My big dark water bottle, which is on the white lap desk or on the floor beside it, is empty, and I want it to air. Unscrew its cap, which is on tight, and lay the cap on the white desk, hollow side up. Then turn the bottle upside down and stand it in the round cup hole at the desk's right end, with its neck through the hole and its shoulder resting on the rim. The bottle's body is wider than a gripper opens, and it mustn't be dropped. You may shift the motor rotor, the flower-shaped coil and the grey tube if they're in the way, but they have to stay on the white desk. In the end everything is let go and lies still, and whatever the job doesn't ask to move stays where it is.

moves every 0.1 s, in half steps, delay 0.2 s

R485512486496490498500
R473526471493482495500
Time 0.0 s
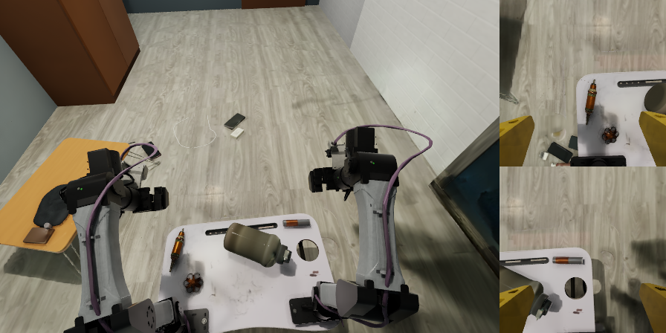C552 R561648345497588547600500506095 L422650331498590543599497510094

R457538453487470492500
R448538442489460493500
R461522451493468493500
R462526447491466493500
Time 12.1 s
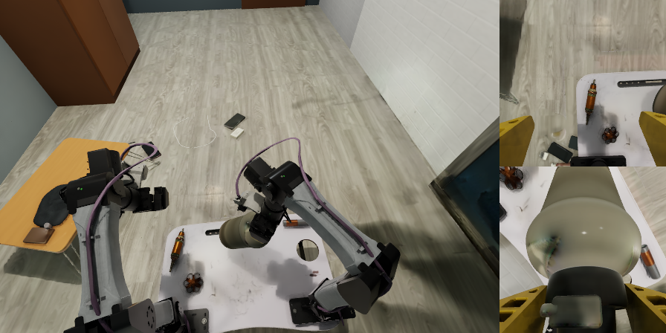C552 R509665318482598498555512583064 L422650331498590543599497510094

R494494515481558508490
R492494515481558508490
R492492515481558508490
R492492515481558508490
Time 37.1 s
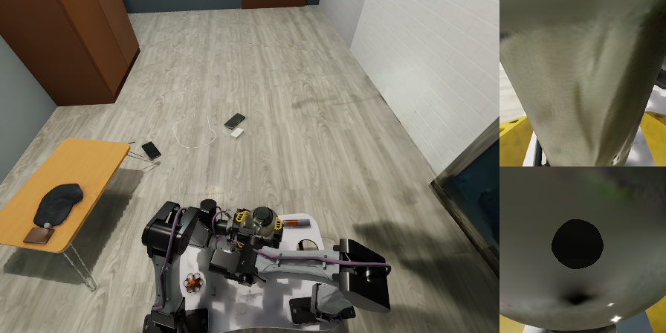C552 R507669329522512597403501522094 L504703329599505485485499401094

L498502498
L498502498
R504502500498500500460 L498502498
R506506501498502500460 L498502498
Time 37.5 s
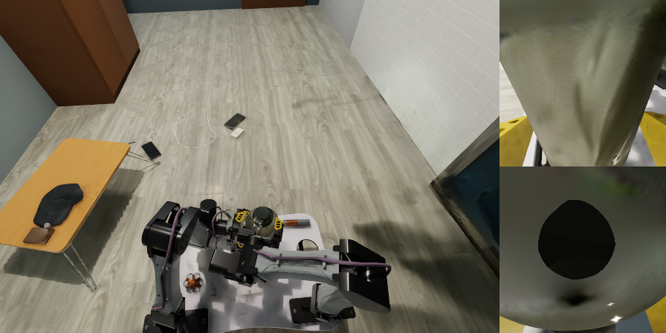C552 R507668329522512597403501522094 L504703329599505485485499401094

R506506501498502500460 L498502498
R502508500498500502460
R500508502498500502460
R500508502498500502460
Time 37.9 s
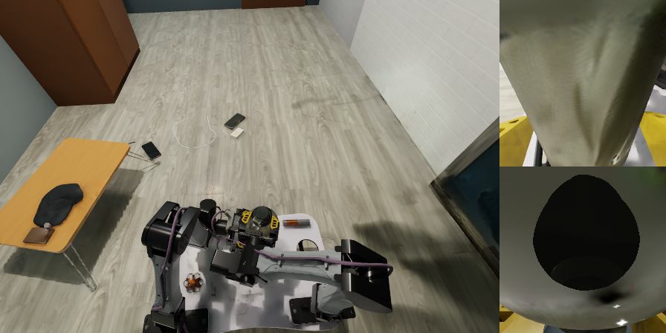C552 R508668329522511597403501522064 L504703330599505485485499401094

R498486502
R498464502
R498450484496492502490
R496444463496482502490
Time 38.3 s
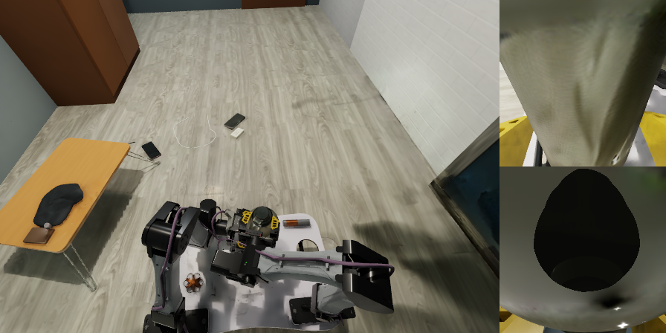C552 R508666329522511597403502522064 L504703330599505485485499401094

R495456441496470502490
R492470427496460500490
R500486452499478542490
R507502477500498585490
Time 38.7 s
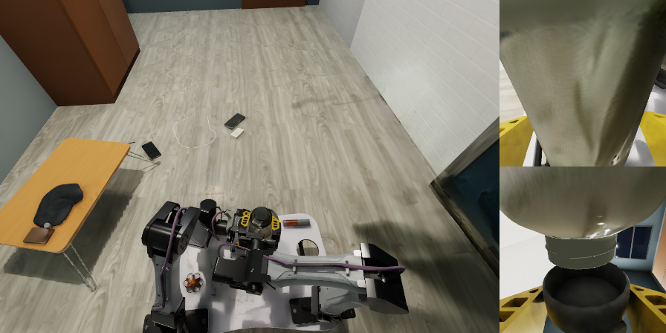C552 R506659321507511599400499508064 L504703329599505485485499401094

R504510496500512619490
R502512500500518639490
R500512502499520651490
R500510502500520657490
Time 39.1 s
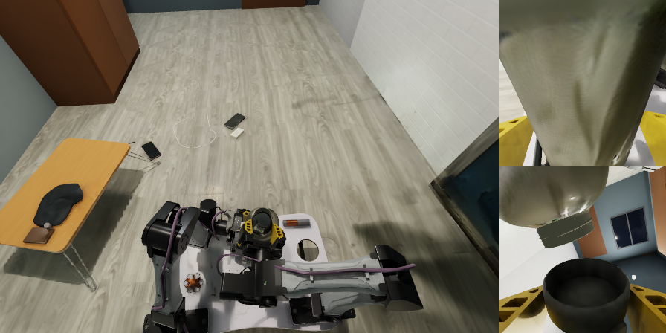C552 R507657318501511599411454506064 L504703329599505485485499401094

R498506502501520663490
R496510502499518665490
R496514500495516667490
R494518499495516668490
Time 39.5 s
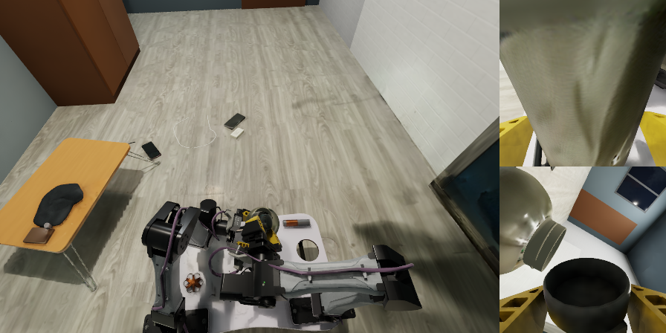C552 R508656318503507600465407507064 L504703329599505485485499401094

R494520499492514672490
R494520501492516672490
R494518501494516670490
R496514502496518673490
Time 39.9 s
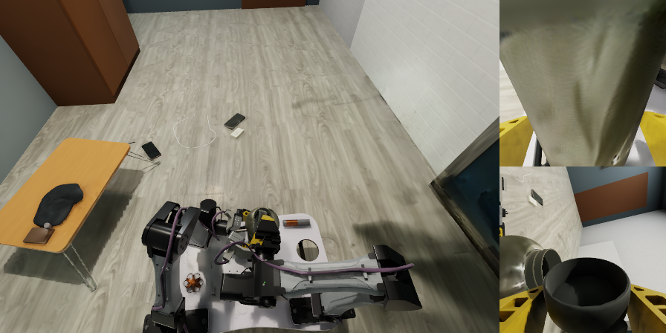C552 R508656318503508600540409506064 L504703329599505485485499401094

R496510500498518673490
R496510502498518671490
R489530491493508626490
R484550482491496579490
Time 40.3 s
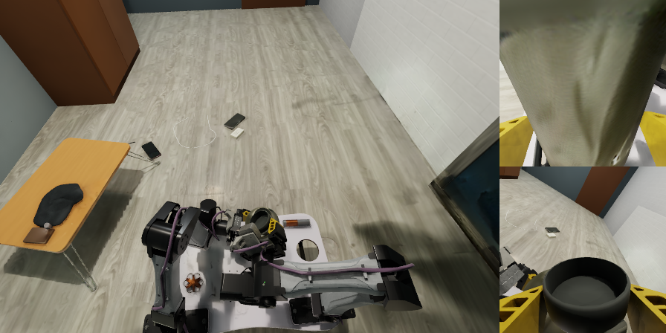C552 R508657318503510599593464501064 L504703329599505485485499401094

R477572471489486545490
R472582465489478529490
R468578466486480520490
R468588466482478512490
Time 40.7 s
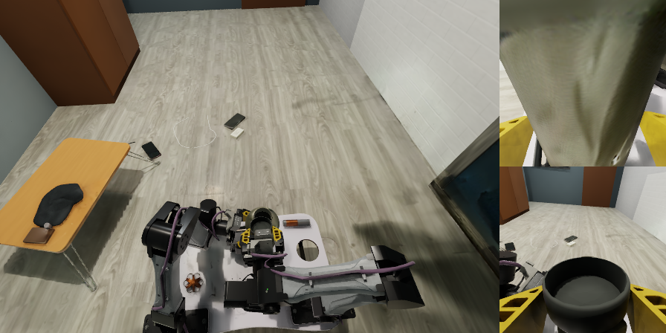C552 R507664314495508600600492506064 L504703329599505485485499401094

R464610464475476503490
R468628462472474497490
R469606472470480499490
R469588472477480503490
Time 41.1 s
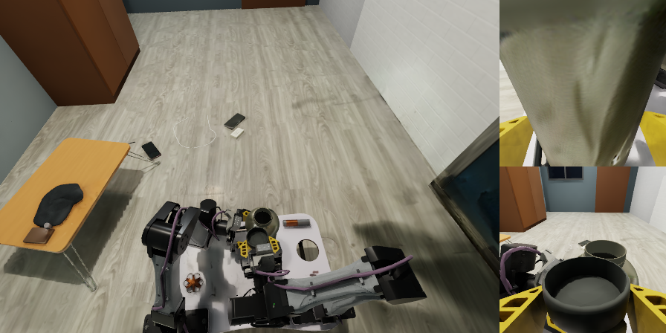C552 R504676308482510598598495519064 L504703329599505485485499401094

R465584470479480506490
R466592464485478504490
R467566470487482505490
R471566476489488509490
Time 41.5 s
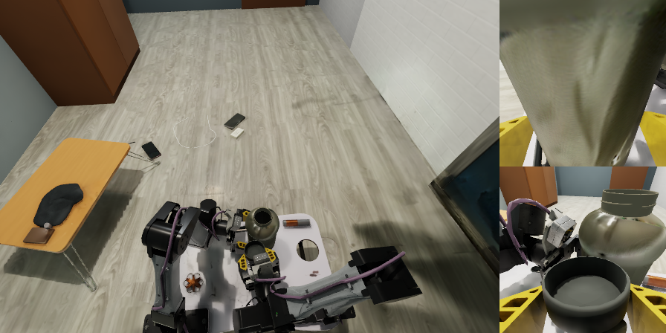C552 R502688305474515595596494527064 L504703329599505485485499401094

R474568483489490511490
R476578483491490507490
R482572486491492509490
R477556487490496513490
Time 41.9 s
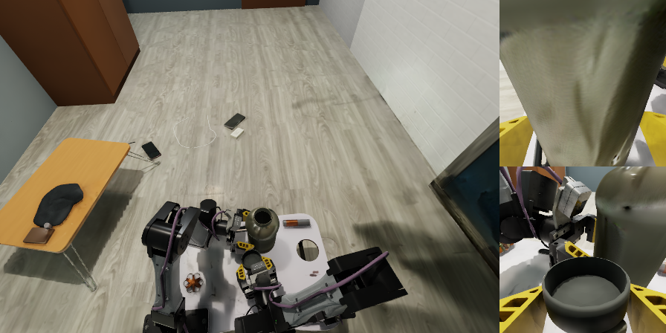C552 R501699302469517594594492533064 L504703329599505485485499401094

R477544489488498515490
R483538494490498513490
R487530494490498513490
R489528495491498511490
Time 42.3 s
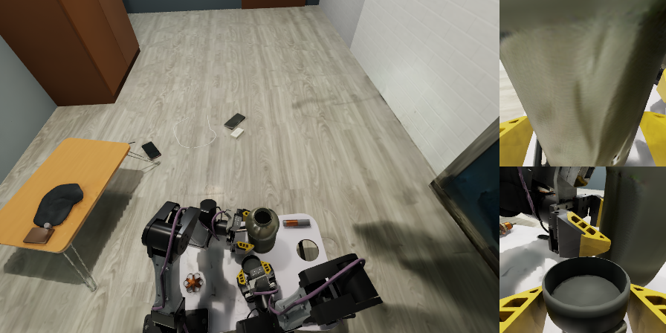C552 R499706301468517593594493534064 L504703329599505485485499401094

R489526495491498509490
R491528495491498507490
R492528497493498505490
R492528497494498503490
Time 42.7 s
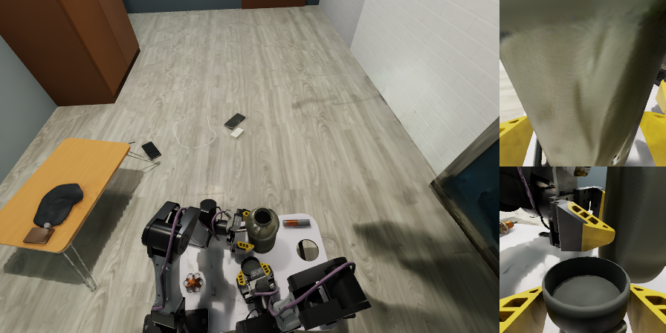C552 R499709301467517593594496534064 L504703329599505485485499401094

R492526497494498503490
R492520497494498503490
R494514497494498503490
R494512497494498503490
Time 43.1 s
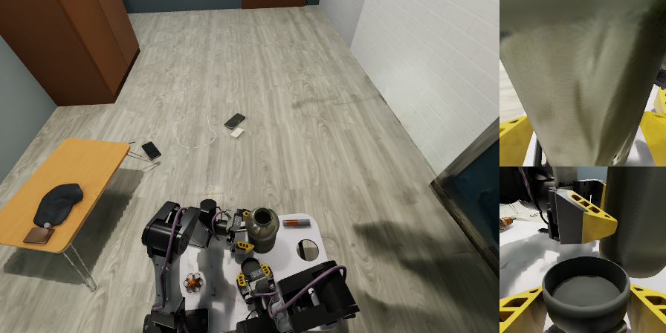C552 R499711301467517593594496534064 L504703329599505485485499401094

R494512497494498501490
R496512498494498501490
R496512498
R496512498
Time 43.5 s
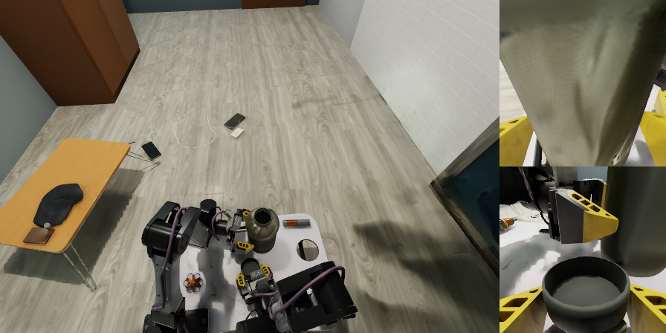C552 R498711301466518593594498534064 L504703329599505485485499401094

R498508498
R498504500
hold
hold
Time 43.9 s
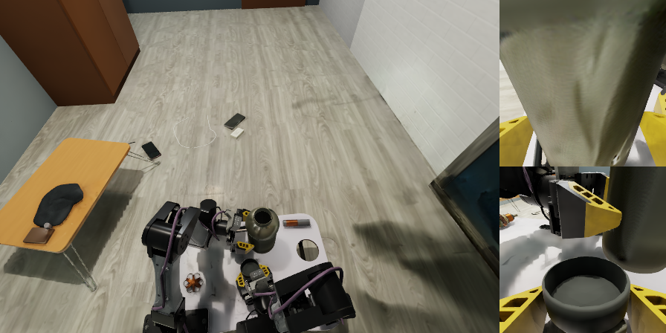C552 R498713301466520592594498535064 L504703329599505485485499401094

hold
hold
hold
R502500500500502500524 L498476498
R500500500500502500524 L498450498
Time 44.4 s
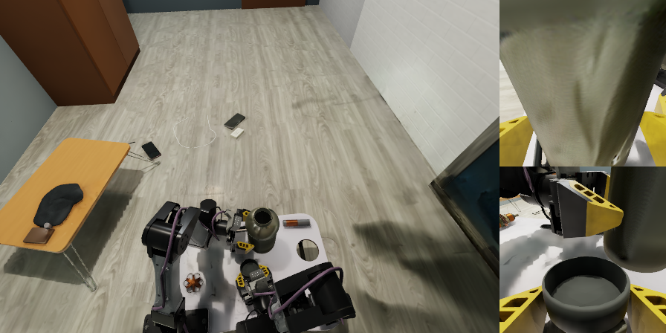C552 R498713301466520592593498535064 L504703329599505485485499401094

R500500500500502500521 L506424497500504502490
L515398496502508500490
L519386494511512495490
R500482498502498500500 L543378491521524488490
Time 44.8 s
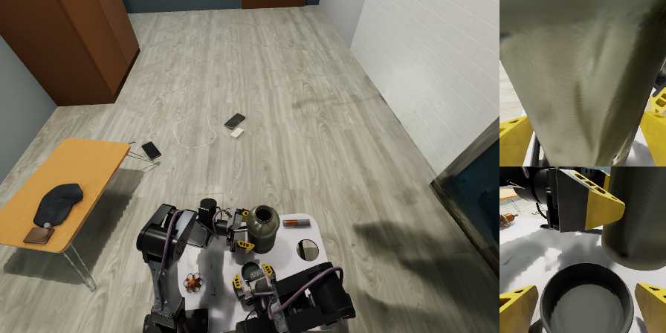C552 R498713301466520592594499535086 L504701329599510489490487401094

R500464496 L566368487532536484490
R500452496 L578362487541542479490
R502462496 L555366490545536473490
R505454494503494494500 L556368486546538469490
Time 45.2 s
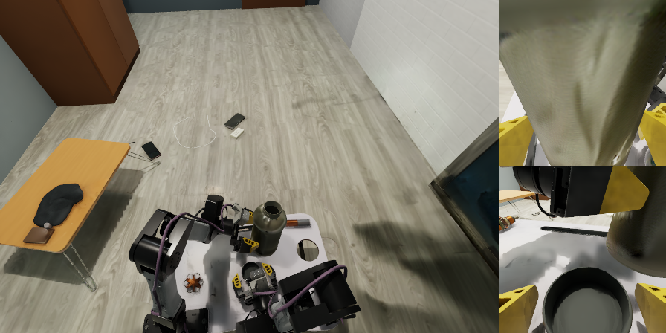C552 R498709301466520592594501535086 L511699328597517481486474404094

R509440491503492494500 L566368484546542467490
R505446491502494496500 L559366495549538463490
R507448491503494492500 L566368487547540459490
R512446485505488489500 L566382484539540460490
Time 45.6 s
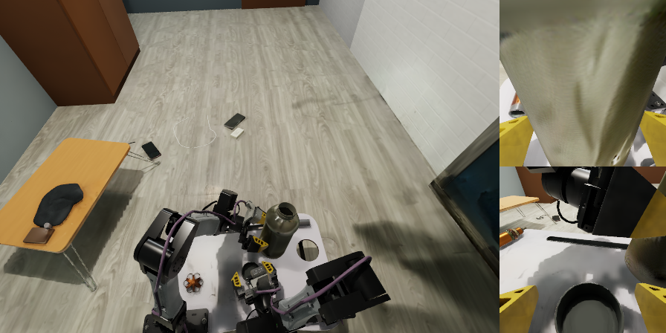C552 R498700299463520591593504538086 L520695325593521471476477406094

R516426480505484493500 L580382483537544462490
R517412474503480494500 L592374485537546460490
R514440483505486491500 L568372486537538456490
R513472493508492487500 L538376488532530453490
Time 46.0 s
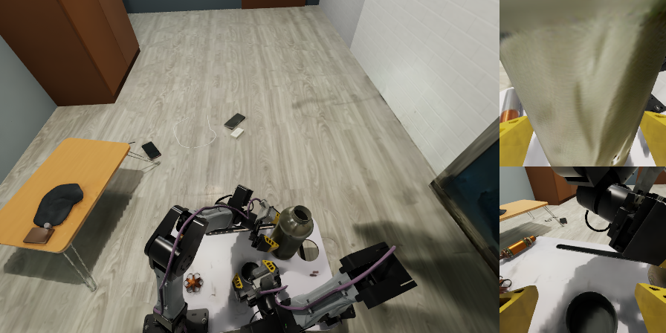C552 R498689295455520587589506545086 L531694323588525459464477409094

R512496501508498485500 L544378487528530453490
R508500501505498491500 L567370492528534453490
R502496500503498494500 L565366497530532449490
R500494498 L568362486528534449490
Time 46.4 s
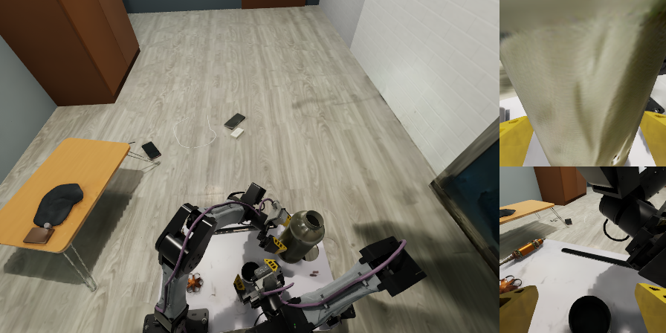C552 R500687296455520587588499547086 L535694322585527454460476412094

R498494498 L546366483524530448490
R498496498 L552366490522530448490
R498496498 L553368492522528448490
R498496500 L555366490522528448490
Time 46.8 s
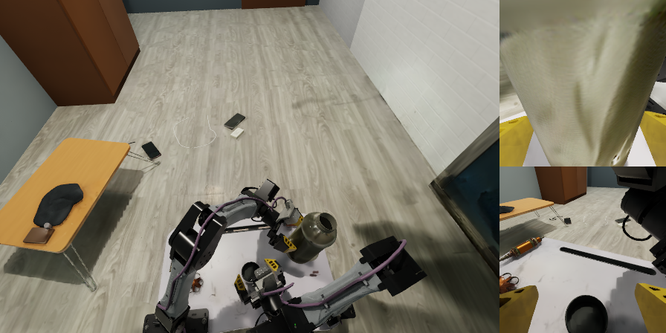C552 R500687295454520587588498547086 L543693320580529447452477415094

R498496500 L550366486520526448490
L544364487518524446490
L537366490516522446490
L537366494516520446490
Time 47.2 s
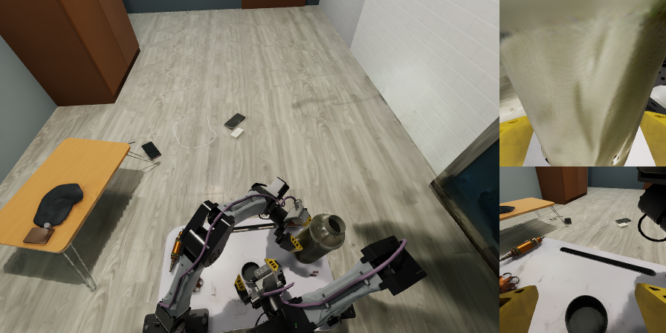C552 R500687295454520586588498547086 L548692319576530443447478418094

L539366496514520445490
L539364492514520445490
L537364492515520443490
L531364492484508468490
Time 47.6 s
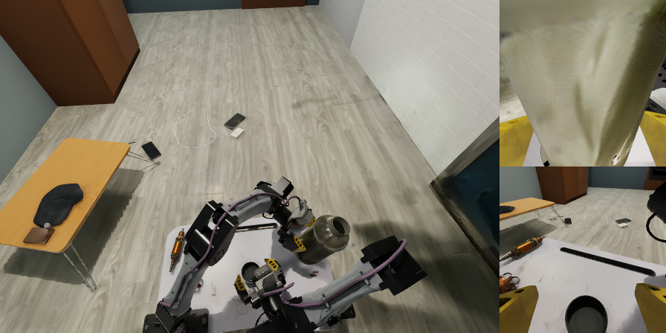C552 R500687295454520586588498548086 L551692319574531440444478420094

L525366495453496492490
L523366497428488514490
L522366499415484524490
L522366499408482530490
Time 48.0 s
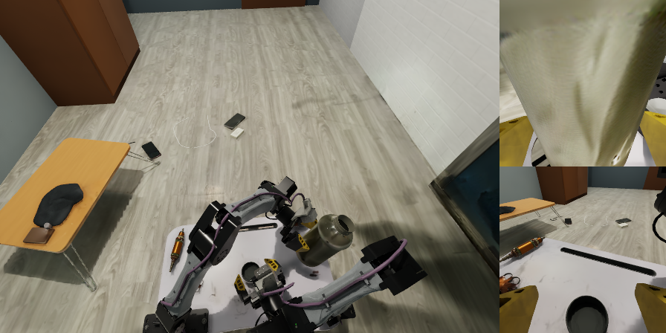C552 R500687295454520586588498548086 L551692318573531439456454423094

L524366499406480533490
L524366501406480533490
L524366501406480533490
L524366501406480533490
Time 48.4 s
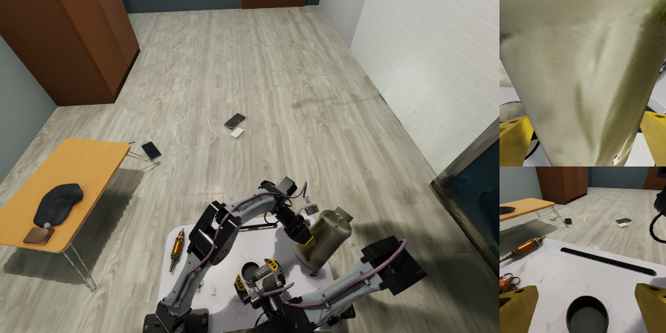C552 R500687295454520586588498548086 L551693317572531439503409458094

L526364503406478533490
L528364503406478533490
L528364503406478533490
L526364503408478532490
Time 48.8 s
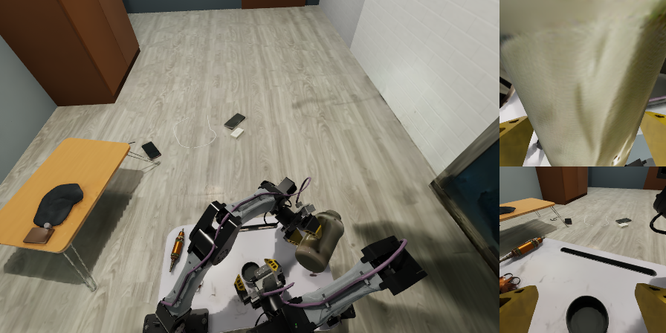C552 R500687295454520586588498548086 L550693317572531438543410505094

L526364503408480532490
L526364503408480532490
L519374496396478542490
L511392489387478553490
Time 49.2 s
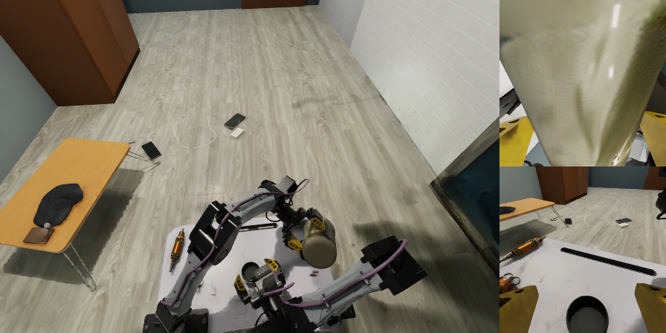C552 R500687295454520586588498548086 L553689319574529439563438547094

L502406484380478565490
L496418479404486549490
L496428479432494530490
L500426484465500506490
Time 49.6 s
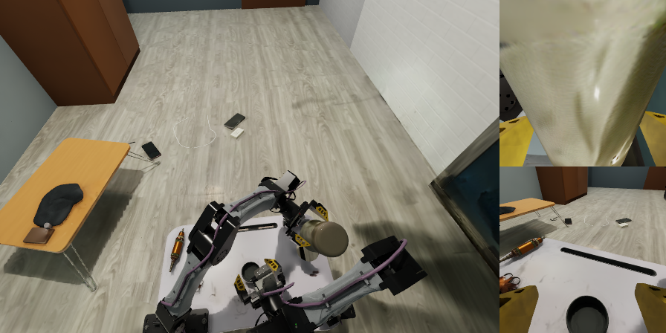C552 R500687295454520586588498548086 L554684319576523439564488576094

L505412491486504484490
L505410491490506479490
L505408489491506477490
L503410488493506477490
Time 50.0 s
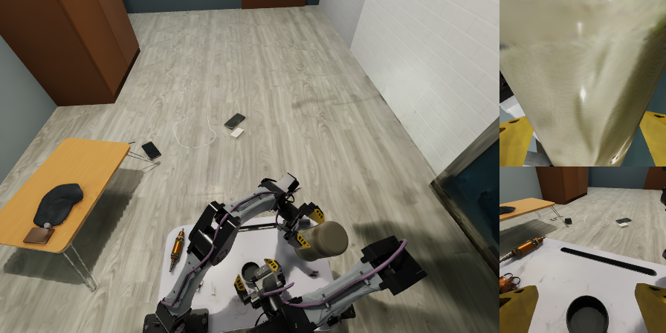C552 R500687295454520586588498548086 L553687319575525439562505578094

L503412488495508475490
L501416488499510472490
L503418488504510468490
L503428490506510466490
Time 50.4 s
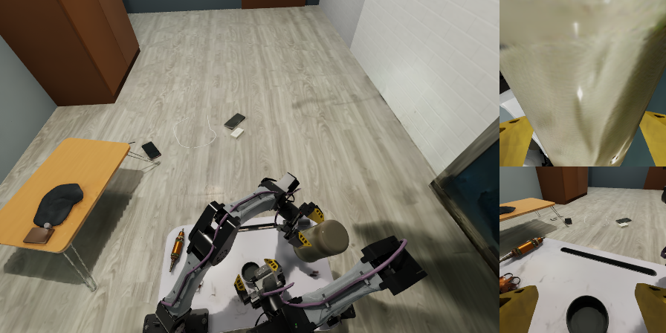C552 R500687295454520586588498548086 L553685318575525439560514579094

L503440490504510468490
L503458492501508474490
L502480496500506484490
L500494498499504490490
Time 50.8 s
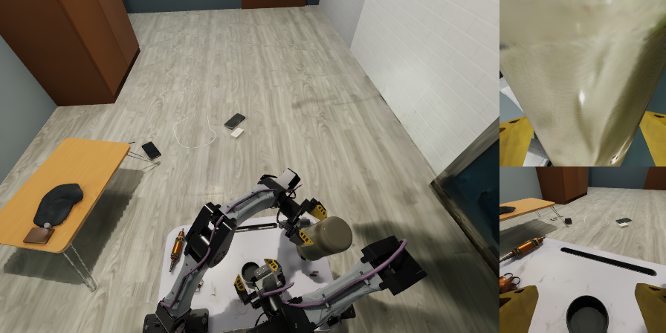C552 R500687295454520586588498548086 L554677317576519438563505578094

hold
L500504500
L500506502
L500508502
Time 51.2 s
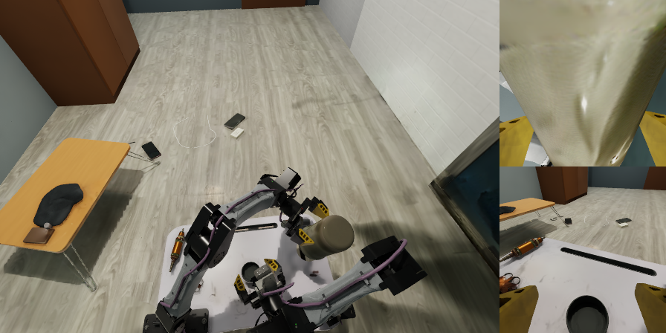C552 R500687295454520586588498548086 L554675317576515436564501577094

L500508502
L500508502
L500508502
L500508502
L500508500
L507522495
L513534489498504504490
L516550488
L516560488497504506490
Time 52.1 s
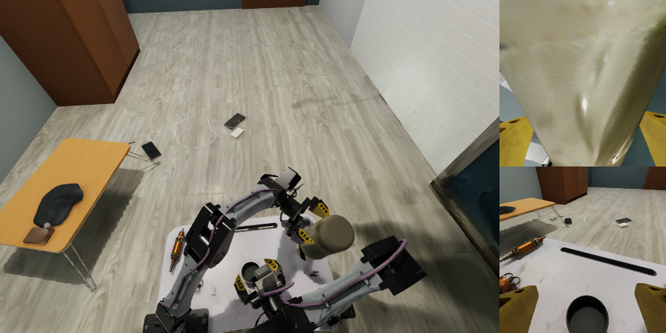C552 R500687295454520586588498548086 L554675317576515436564500576094

L509568495
L500570502
L495568506497498506490
L496556502497498506490
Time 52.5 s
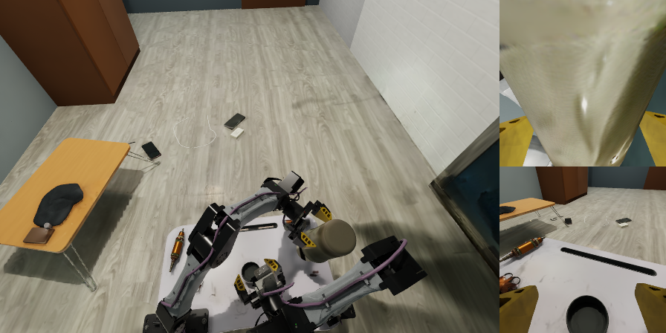C552 R500687295454520586588498548086 L556679315574515434566500575094

L496550504497498506490
L495546506498496504490
L495548507497496506490
L493552507495496506490
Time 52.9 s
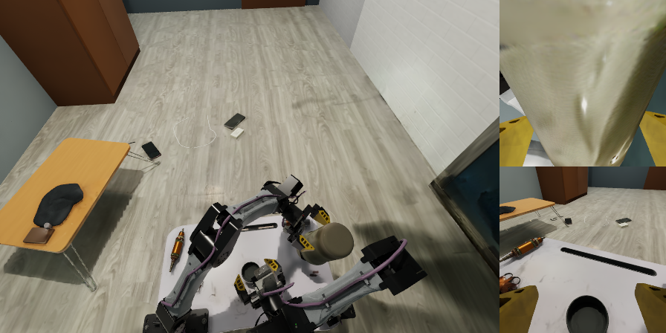C552 R500687295454520586588498548086 L556683315574515434566499575094

L493544509497496506490
L493542511497496506490
L493540509495496507490
L495538506495496507490
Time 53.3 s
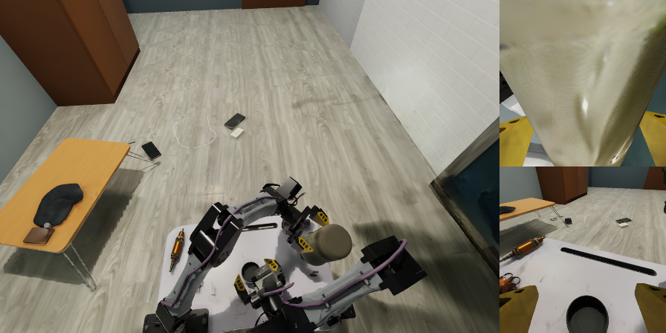C552 R500687295454520586588498548086 L555686315575514435566499575094

L496538504495498507490
L496536504495498507490
L496532504495498507490
L496528504495498507490
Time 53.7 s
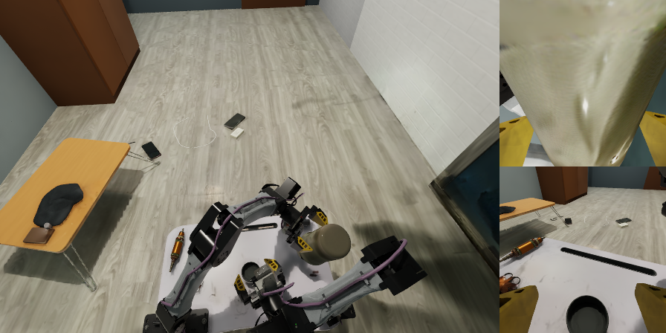C552 R500687295454520586588498548086 L555687316575514435566499575094

L496520502497498506490
L498512502
L498510500
L500510498
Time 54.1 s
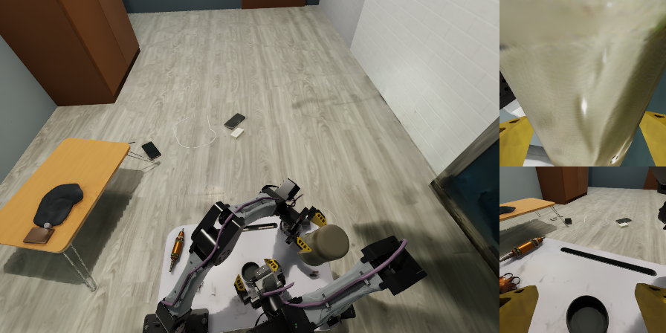C552 R500687295454520586588498548086 L554689316575514435565501576094

L500510498
L500510498
L500508498
L500508498
L500508500
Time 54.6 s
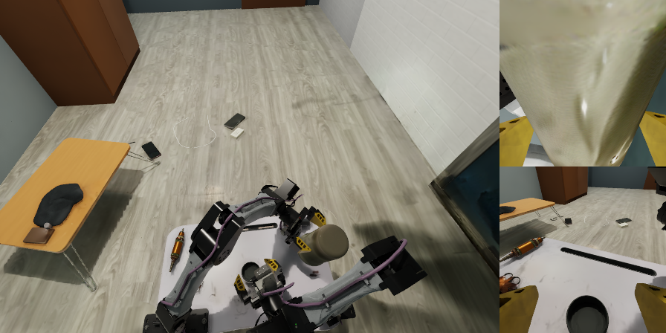C552 R500687295454520586588498548086 L554689316575513435565501576094

L500508500
L500508500
L500508500
L500508502
L484508514498494502490
L467506528496490500490
L453506539496488498490
L448502546496484498490
L450496547498484496490
L451488543499486494490
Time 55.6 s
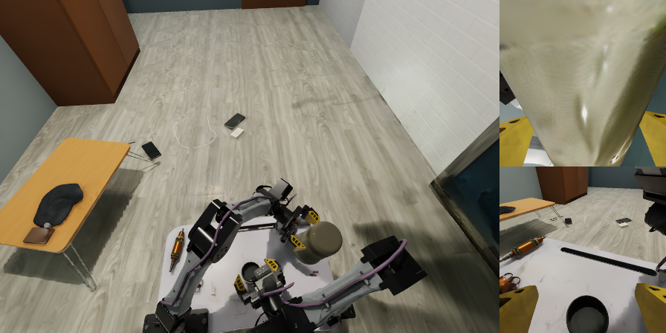C552 R500687295454520586588498548086 L549691320578509438562502578094

L464488536498488500490
L474488529500490502490
L484490520502492502490
L499490506502498502490
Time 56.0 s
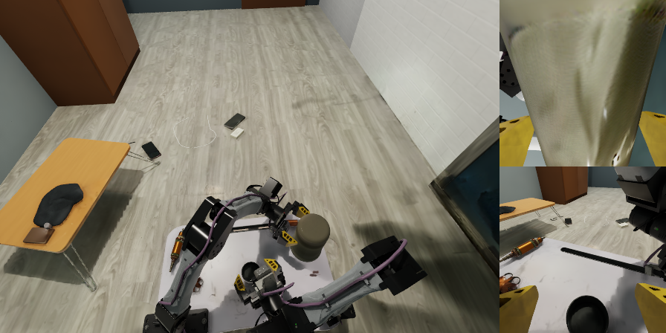C552 R500687295454520586588498548086 L544691324581505441559502581093

L508490499504500502490
L513490493504502504490
L517490490
L519492490502504504490
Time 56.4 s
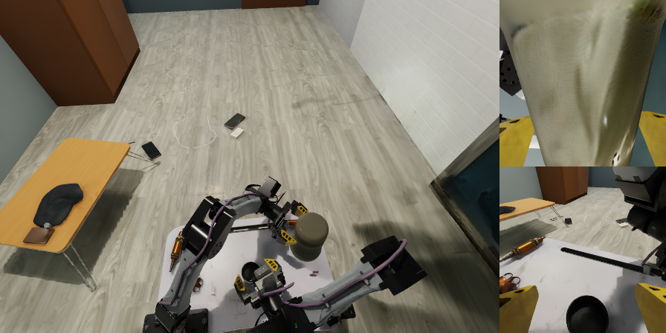C552 R500687295454520586588498548086 L543691324581504441559502581093

L519492490
L517498492
L514502498
L510506503
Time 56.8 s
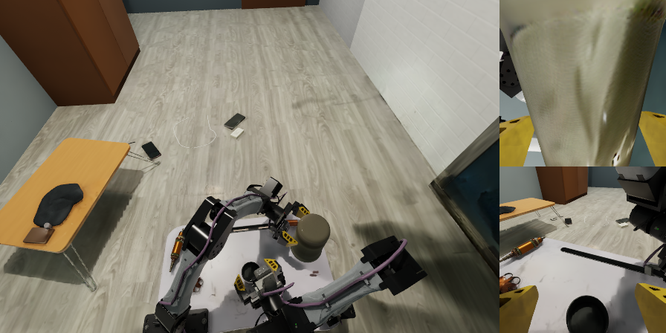C552 R500687295454520586588498548086 L545691322580506440560503580093

L507504507
L507504507
L507504505
L507504505
L507506505
L506504505
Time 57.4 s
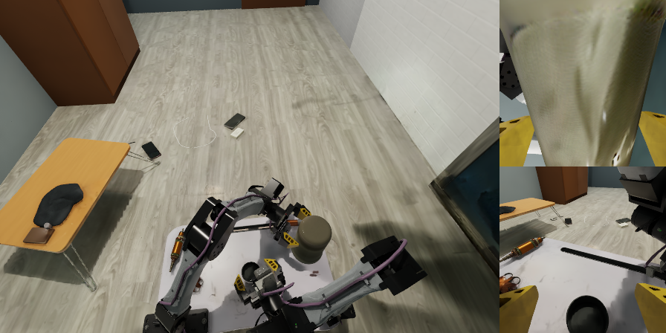C552 R500687295454520586588498548086 L545692322579507440560503580093

L504504502
hold
hold
hold
